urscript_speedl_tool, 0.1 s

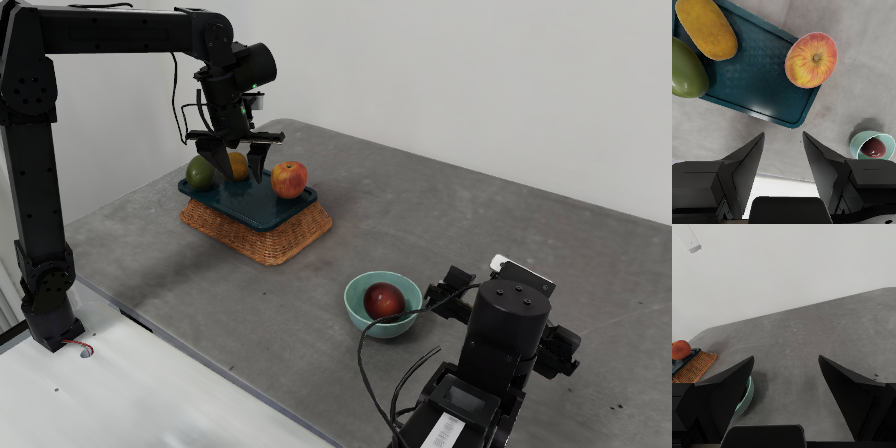R 206 425 433, 39 28 88, 85 27 -46, 85. L -165 422 743, 10 99 6, 96 -8 -28, 49. Camera 585, 0 58 82, 100 1 0

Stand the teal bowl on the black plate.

speedl(in_tool([-0.003, -0.002, 0.005, 0.01, 0.05, -0.01]), a=5) # right
rq_move(0) # right
speedl(in_tool([-0.039, 0.066, 0.005, -0.04, 0.01, 0.04]), a=5) # left
rq_move(112) # left
